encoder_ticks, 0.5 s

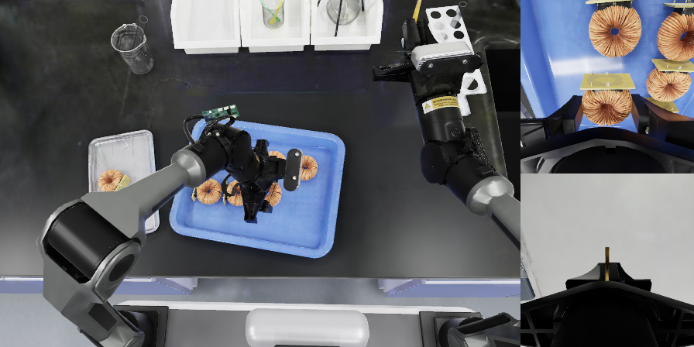R joints 17 88 -48 15 -40 -10, 453 -196 318, 99 12 8, -12 99 2, 4. L joints -35 107 -68 -17 51 71, 269 46 64, -4 -25 -97, 99 -11 -1, 53. Camera 2 4 856, 36 7 -93, 2 -100 -7
2244,3051,1498,2223,1590,1935,4,1646,3262,1274,1854,2627,2858,53

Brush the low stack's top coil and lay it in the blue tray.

2244,3051,1498,2223,1589,1935,0,1639,3300,1306,1874,2565,2873,13
